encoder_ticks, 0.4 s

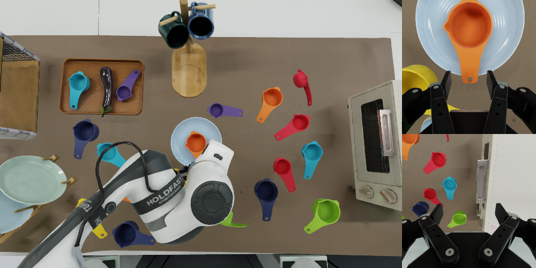R joints 3 -2 -12 -97 -2 92 -6, 532 -490 324, -6 -1 -100, -2 -100 1, 88. L joints -27 13 -25 -115 19 131 -75, 441 -8 81, 15 4 -99, 26 -97 0, 54. Camera 461 -5 753, 11 0 -99, 0 -100 0
2083,2028,1913,949,2026,3093,1976,88,1740,2198,1768,737,2268,3541,1197,54

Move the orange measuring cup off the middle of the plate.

2083,2028,1913,949,2026,3093,1976,88,1736,2225,1776,730,2287,3570,1183,53
